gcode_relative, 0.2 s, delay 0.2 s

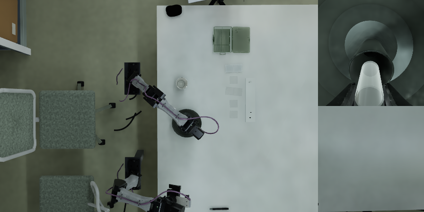R 272 -358 309, 47 0 -88, -3 -100 -1, 90. L 333 26 113, 4 -3 -100, -65 -76 -1, 23. Camera 173 176 1987, -1 -2 -100, 100 0 -1

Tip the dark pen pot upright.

T2 G91 G1 X0.2 Y-0.4 Z-9.1 A0.0 B0.0 C0.0 S17.6
